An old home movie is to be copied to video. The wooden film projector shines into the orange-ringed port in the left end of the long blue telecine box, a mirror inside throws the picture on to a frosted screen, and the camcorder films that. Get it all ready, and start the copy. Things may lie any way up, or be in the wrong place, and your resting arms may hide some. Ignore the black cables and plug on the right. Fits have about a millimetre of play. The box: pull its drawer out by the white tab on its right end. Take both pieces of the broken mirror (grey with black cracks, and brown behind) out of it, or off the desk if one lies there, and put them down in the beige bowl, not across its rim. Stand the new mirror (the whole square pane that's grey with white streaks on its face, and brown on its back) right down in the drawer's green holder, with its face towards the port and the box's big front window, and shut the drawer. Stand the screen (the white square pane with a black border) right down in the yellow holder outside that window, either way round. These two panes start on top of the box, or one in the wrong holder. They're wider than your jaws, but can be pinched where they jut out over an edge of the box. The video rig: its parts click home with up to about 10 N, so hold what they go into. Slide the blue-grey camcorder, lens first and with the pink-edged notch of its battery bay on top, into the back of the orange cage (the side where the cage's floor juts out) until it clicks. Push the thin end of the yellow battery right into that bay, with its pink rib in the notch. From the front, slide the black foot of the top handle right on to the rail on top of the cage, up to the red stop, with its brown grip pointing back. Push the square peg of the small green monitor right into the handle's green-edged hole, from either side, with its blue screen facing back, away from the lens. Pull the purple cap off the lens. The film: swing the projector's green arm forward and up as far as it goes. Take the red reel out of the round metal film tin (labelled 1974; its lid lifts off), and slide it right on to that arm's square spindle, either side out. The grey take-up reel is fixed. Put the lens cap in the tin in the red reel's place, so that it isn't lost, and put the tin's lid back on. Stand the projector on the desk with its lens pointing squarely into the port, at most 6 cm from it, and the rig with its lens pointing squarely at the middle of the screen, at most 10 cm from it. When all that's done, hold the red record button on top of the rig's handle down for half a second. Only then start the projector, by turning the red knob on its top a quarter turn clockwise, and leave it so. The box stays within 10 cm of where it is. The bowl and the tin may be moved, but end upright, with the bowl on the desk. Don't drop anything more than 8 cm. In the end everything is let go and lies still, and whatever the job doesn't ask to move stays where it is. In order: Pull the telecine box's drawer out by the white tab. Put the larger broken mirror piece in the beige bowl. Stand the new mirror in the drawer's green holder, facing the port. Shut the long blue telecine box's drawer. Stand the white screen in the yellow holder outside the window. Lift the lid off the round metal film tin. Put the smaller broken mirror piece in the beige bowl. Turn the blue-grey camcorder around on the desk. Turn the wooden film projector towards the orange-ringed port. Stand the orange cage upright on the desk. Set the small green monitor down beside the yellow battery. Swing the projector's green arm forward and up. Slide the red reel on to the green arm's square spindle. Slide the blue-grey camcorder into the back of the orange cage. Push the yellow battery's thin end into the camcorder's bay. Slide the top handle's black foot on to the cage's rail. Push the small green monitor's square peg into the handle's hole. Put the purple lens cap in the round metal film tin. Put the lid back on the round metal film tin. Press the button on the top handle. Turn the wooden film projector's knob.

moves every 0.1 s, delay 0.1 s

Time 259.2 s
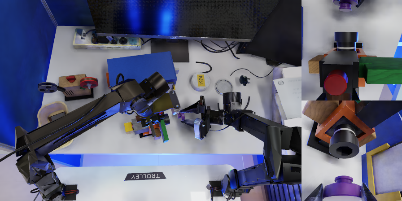C568 R536702315408537513481429568042 L511681308525597507525500403022

R524505515504501478490 L500480499500492500490
R525507513504500477490 L500488497500488499490
R526507513504500477490 L501495497499483500490
R526507514505500477490 L502494498499480500490
R526507514505500477490 L503493499500478499490
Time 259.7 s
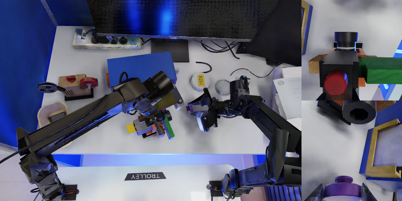C568 R546702324423561517461433562042 L513677309524596511541500409022

R527506515505500477490 L504494499500478500490
R527505516505500477490 L504495500500478500490
R528504516505500476490 L504496501501478500490
R528505516504500476490 L503497501501478500490
R527505515504500477490 L503497501501477500490
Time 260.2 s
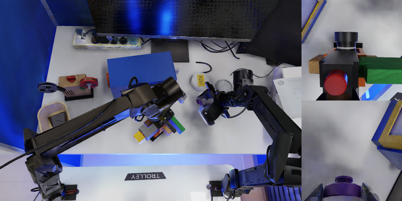C568 R558703332446581523439444556042 L516676309520596518568499427022

R528505516504500477490 L503496501501477500490
R528504516505500476490 L503496501501477500490
R528503517505500476490 L502497502501478501490
R529503518506500476490 L501498502501478501490
R530502519506500476490 L500498503502477502490
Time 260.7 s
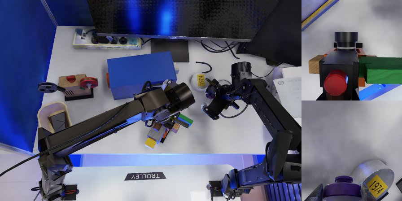C568 R569705340475592530423463552042 L520677309514597522589498454022

R530501519506500476490 L500498502502477502490
R530499520506500476490 L499498502502477502490
R530499520507501476490 L498498502502478502490
R529499519507501477490 L497498503502479502490
R526498517506501479490 L496498503503481502490
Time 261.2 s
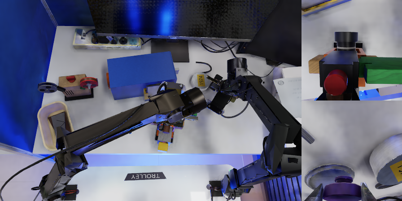C568 R580705348505592538414485548042 L523678309506597524599497486022

R522498513504501483490 L494497503503485503490
R515503508503501488490 L493496503503488503490
R509506505502501493490 L493496504503490503490
R506507503502501495490 L492496504503492503490
R506506503502501495490 L492496504503494503490
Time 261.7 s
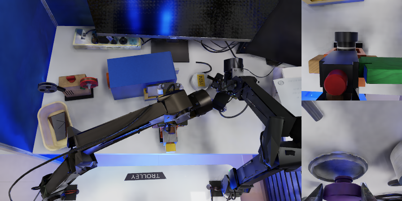C568 R585708352518589542412496547042 L524679309502597524600497506022

R507505503502501495490 L492495503503495504490
R507504503501501495490 L492495503503495504490
R506505502501501495490 L492496503503494504490
R506503502502501496490 L491496504503495503490
R506502501501501496490 L491495504504497503490
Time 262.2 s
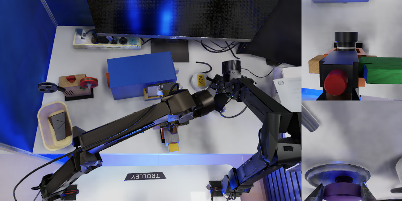C568 R586711353520588543412497547042 L524680309499597524599497515022

R505502499500501497490 L491495504504499503490
R505502498499501497490 L491494504504500503490
R505501498499501497490 L491493504503500503490
R505502498499501497490 L492492504504500503490
R504502498499501497490 L493493504503500503490
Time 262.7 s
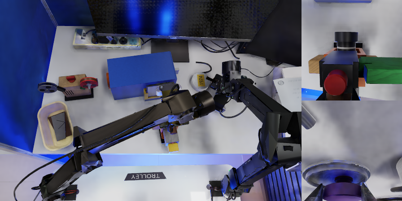C568 R586711353521587544412497547042 L524680309498597525599498516022

R503501498 L495495502
R502501497 L497497500
R502501497
R501501498
R500501498
